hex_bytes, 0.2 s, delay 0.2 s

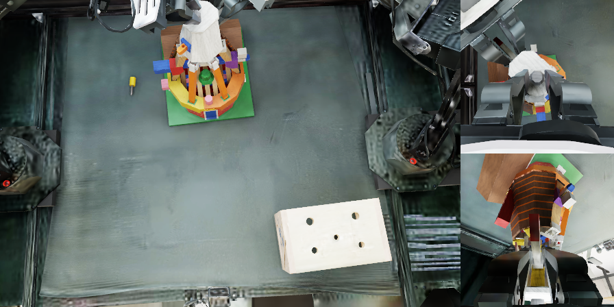R -23 626 408, -38 87 -32, 68 2 -74, 9. L -58 561 374, 52 85 1, 1 1 -100, 18. Camera 901, 0 97 23, 100 0 0

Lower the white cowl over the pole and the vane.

8027FF806800800800A427FB7EF7FF80B8118018AE
